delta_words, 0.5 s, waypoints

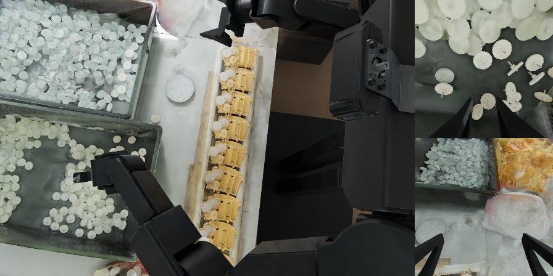R 3 744 450, -80 55 22, 18 -14 97, 99. L -218 897 75, 4 100 8, -14 -7 99, 29. Base. Camera 931, 0 98 19, 100 0 0

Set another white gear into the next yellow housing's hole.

L right 2 down 12 away 2 open 1 B500500500
